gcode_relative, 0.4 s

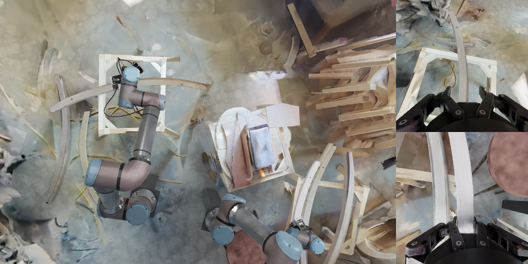R 75 -709 470, 0 0 -100, -16 99 0, 44. L 634 489 544, -11 25 -96, 91 41 0, 77. Camera 587 156 2285, -7 -7 -100, 26 -96 5

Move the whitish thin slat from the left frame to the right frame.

T1 G91 G1 X0.6 Y-0.3 Z-41.4 A0.0 B0.0 C0.0 S3.6
T2 G91 G1 X0.2 Y-0.5 Z-50.7 A-10.2 B-4.7 C1.0 S77.6
